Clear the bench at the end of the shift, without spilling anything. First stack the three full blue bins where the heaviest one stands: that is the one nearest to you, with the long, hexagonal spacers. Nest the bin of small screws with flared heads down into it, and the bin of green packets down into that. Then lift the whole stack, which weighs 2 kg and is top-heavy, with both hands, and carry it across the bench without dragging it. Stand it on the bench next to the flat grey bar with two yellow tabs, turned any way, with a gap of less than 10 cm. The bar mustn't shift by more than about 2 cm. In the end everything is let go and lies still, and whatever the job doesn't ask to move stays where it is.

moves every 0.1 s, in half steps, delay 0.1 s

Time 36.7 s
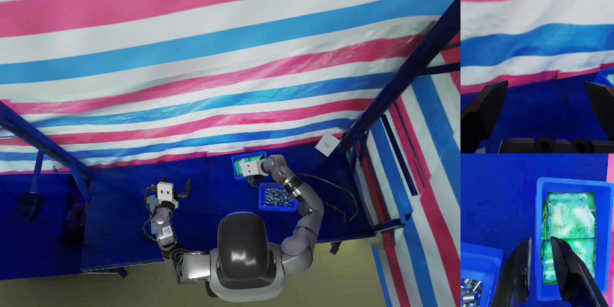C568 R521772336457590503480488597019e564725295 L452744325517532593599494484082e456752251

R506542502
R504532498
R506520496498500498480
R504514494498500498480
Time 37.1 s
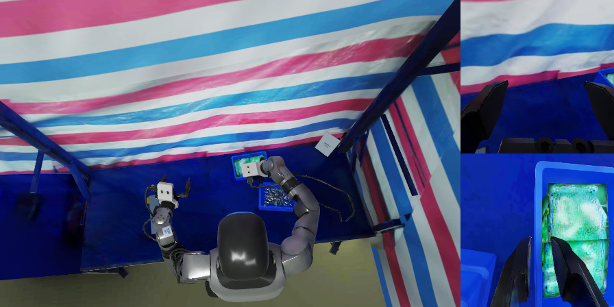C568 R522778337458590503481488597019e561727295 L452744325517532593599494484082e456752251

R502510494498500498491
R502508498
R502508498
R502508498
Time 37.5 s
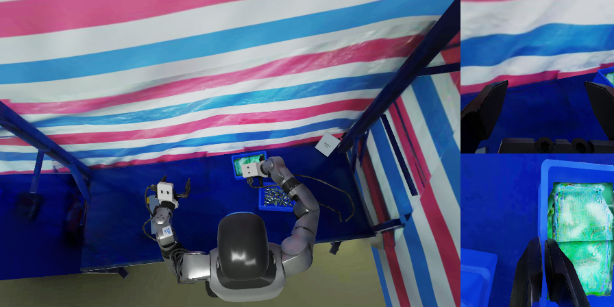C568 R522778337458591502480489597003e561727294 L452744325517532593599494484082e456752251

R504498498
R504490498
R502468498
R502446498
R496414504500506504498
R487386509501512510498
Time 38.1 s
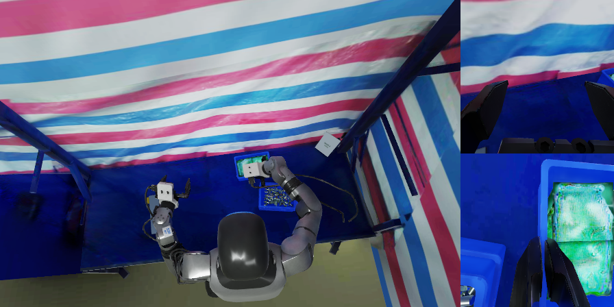C568 R525775335462592500482492598003e563726295 L452744325517532593599494484082e456752251

R487372509499518512498
R494374504497522512498
R517390489495524512498
R540402477495526512498
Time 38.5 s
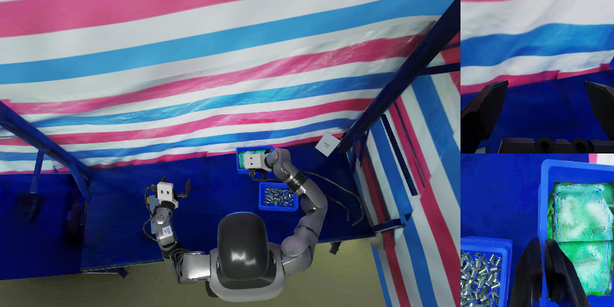C568 R525757336458591502493494600003e567719296 L452744325517532593599494484082e456752251

R558432466495524512498
R561458464497520512498
R546476467499514510498e553478458
R542478475503512508498e547476457
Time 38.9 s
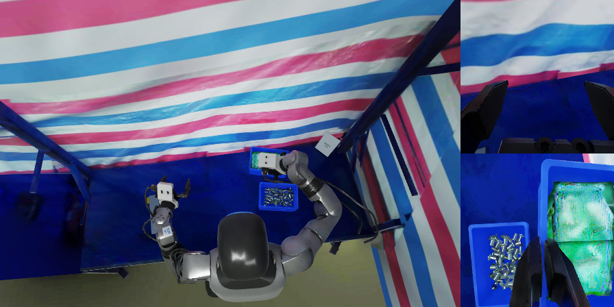C568 R534749330456590504508500600003e575715291 L452744325517532593599494484082e456752251

R540480479503512508498
R536488476499510508498
R529482486503508508498
R518480497508504507498
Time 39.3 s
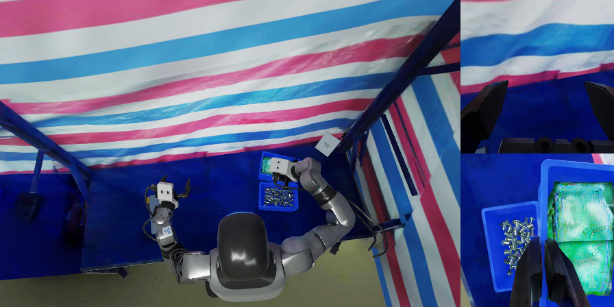C568 R543749324454589504517504598003e582712284 L452744325517532593599494484082e456752251

R514482499506504504498
R514484499506502504498
R516486499506504502498
R516488499506504504498
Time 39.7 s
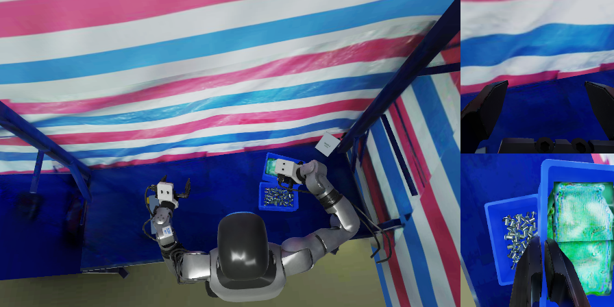C568 R547748322452588506521505598003e585712280 L452744325517532593599494484082e456752251

R512486501506504504498
R514486499506504502498
R512484501506504502498
R508486503
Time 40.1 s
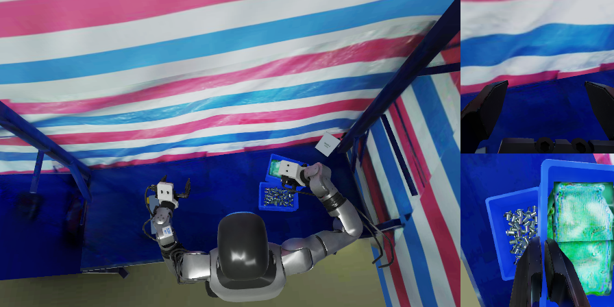C568 R549748321452587507524505597003e586711277 L452744325517532593599494484082e456752251

R504486506
R502486506506500502498e502486496
R502488506
R502490506
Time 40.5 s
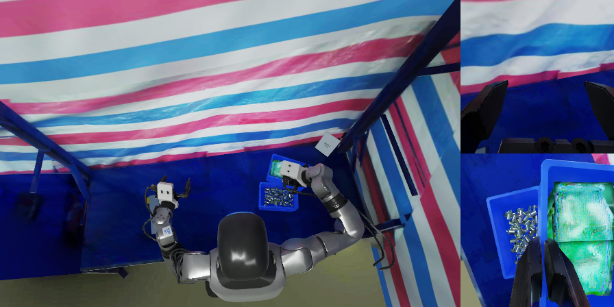C568 R550748320451587508525505597003e587711276 L452744325517532593599494484082e456752251

R500490506
R500490506
R502492504
R502494504
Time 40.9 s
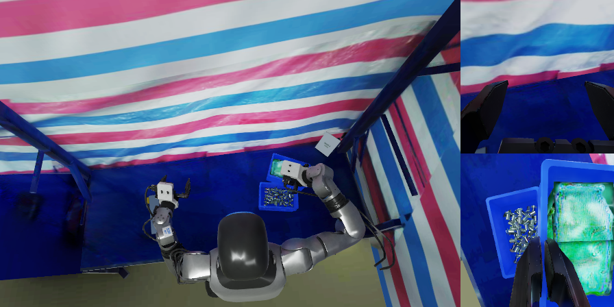C568 R550747321451587508524504597003e587710276 L452744325517532593599494484082e456752251

R502496502
hold
hold
hold
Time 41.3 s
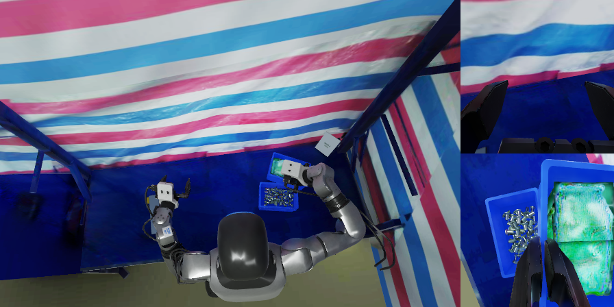C568 R550746321450586509525504597003e587710276 L452744325517532593599494484082e456752251

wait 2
R493502487500488500498
R486504477498476500498
R478504468498466502498
R478506466498464502498
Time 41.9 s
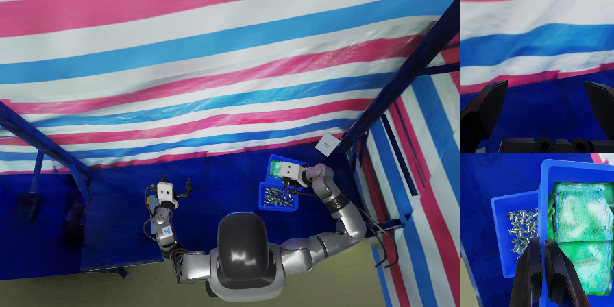C568 R549746319449586505516504599003e588709275 L452744325517532593599494484082e456752251

R475508450498476500498
R475510432498490498498
R478506440
R478504442
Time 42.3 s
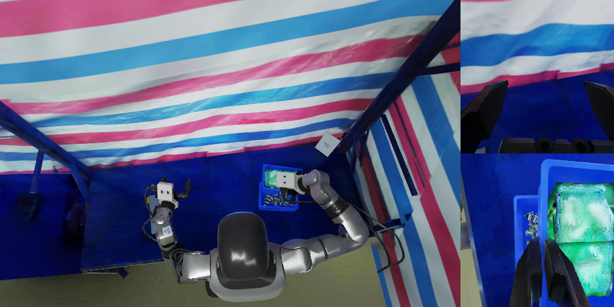C568 R545748310450586498505505600003e589709272 L452744325517532593599494484082e456752251

R484510443
R492520447
R489518463
R493518491506498504498e503500488
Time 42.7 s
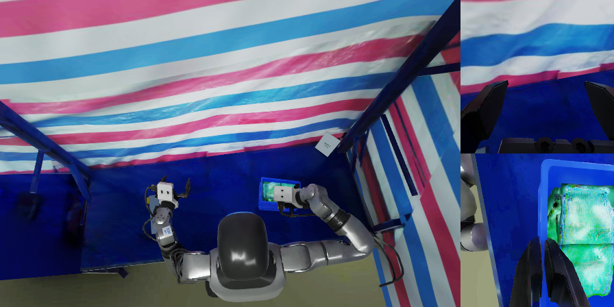C568 R543750300450586498505505600003e591708266 L452744325517532593599494484082e456752251

R496524498e500502494
R504522502
R512520503
R520514507
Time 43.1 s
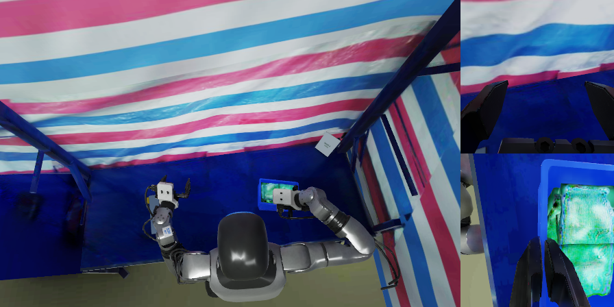C568 R543753300448585499503503600003e591708264 L452744325517532593599494484082e456752251

R521512509
R519508513
R517508513
R514512507
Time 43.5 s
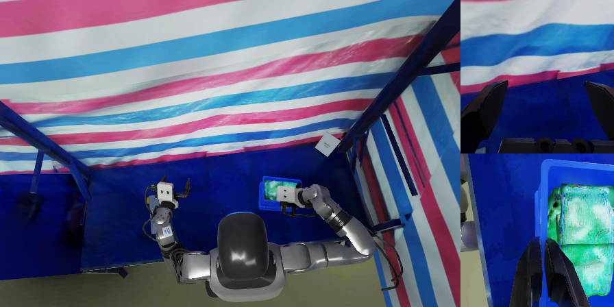C568 R546753303448585499503503600003e591708264 L452744325517532593599494484082e456752251

R512514505498502498498
R506522500502502494498
R504526498505504492498
R500532496509504489498
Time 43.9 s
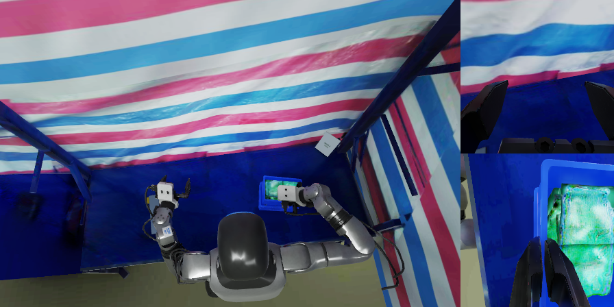C568 R547754304448585499502502600003e591708264 L452744325517532593599494484082e456752251

R498532494511504489498
R499530492511504489498
R500520494507504492498
R500518494505504492498
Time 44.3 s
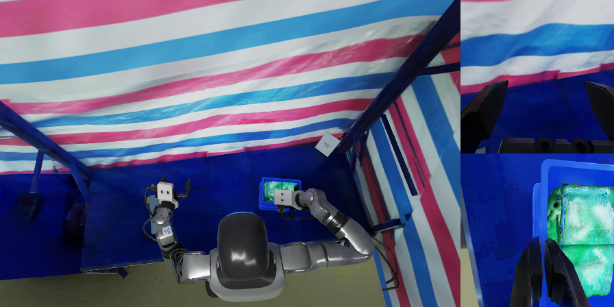C568 R546758303453588505503495600003e591709263 L452744325517532593599494484082e456752251

R498520494505504492498
R499524492507502492498
R497524492507502492498
R499520492504502494498
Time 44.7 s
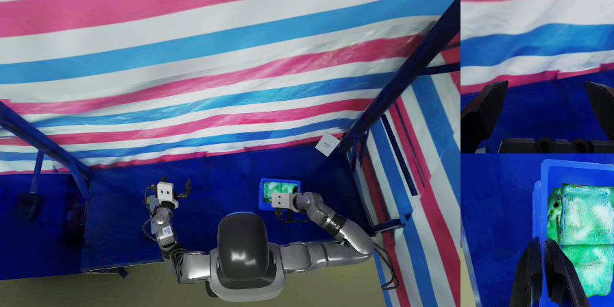C568 R545760302456589509503491600003e591710263 L452744325517532593599494484082e456752251

R498514494
R500510494
R500510494
R500510494
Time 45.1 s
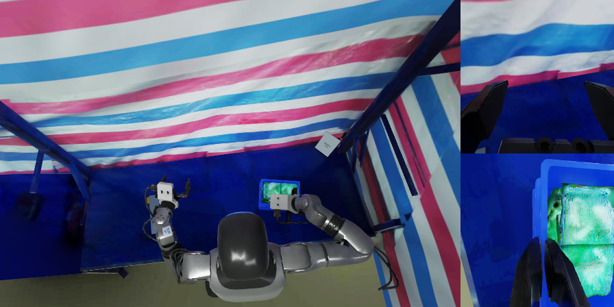C568 R545761302458590511503489599003e591710263 L452744325517532593599494484082e456752251

R500510494
R500508494
R500506494
R500506494
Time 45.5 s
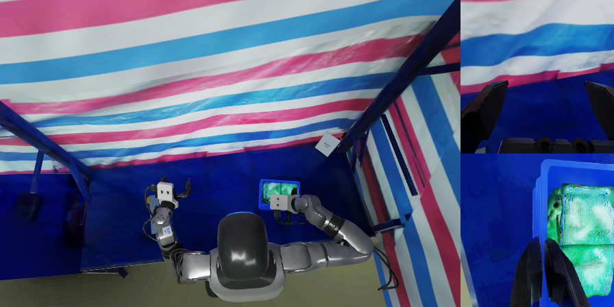C568 R545761302458590512503489599003e591711263 L452744325517532593599494484082e456752251

R500504496
R500504496
R500504496498500500518 L520510495500510500500
R500502496498500500518 L539520491500518500500
R507480492496500500513 L561530484502524500500
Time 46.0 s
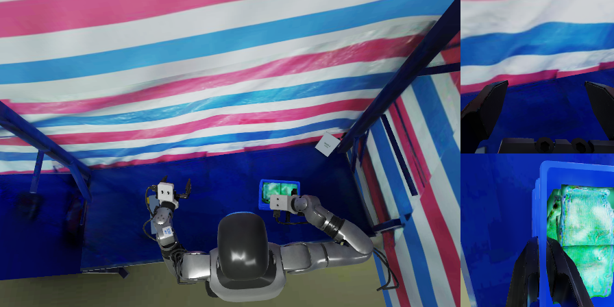C568 R544762302458590513504488599011e591710263 L454745325519532593598494482082e457752250

R513456489 L571532483504524500500
R513438489 L575532483504524502500
R510446497503502508540 L577528483506524502500
R512460503507508517540 L577530483506524502500
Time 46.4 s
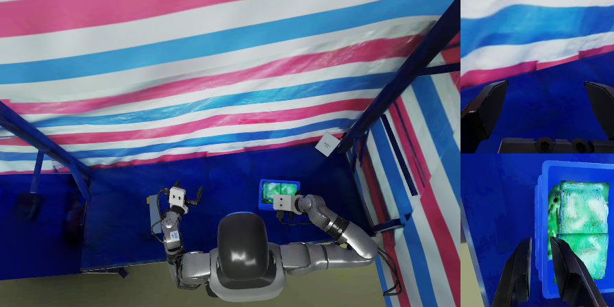C568 R547756300459590511505490599025e592707260 L465752321532532589595493469082e460753242

R516468507509510519540 L577532481504524502500
R535476510513512519529 L577534483504524502500
R550482507513514521517 L579536481504524500500
R558488506511514521507 L579536481504524500500
